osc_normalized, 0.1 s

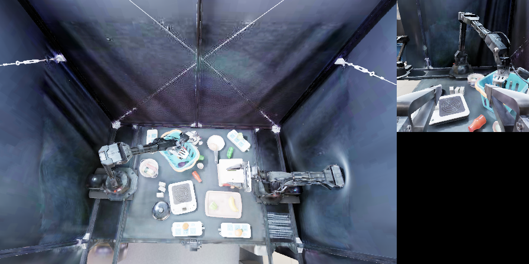R 5 -170 285, 2 100 -2, 100 -2 -3, 62. L 186 106 57, 7 -13 -99, 51 86 -7, 36. Camera -223 3 1253, 44 -1 -90, 2 -100 2

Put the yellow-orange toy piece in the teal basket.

[0.000, 0.000, 0.000, 0.000, 0.000, 0.000, -1.00, 0.000, 0.000, 0.000, 0.000, 0.000, 0.000, -0.01]
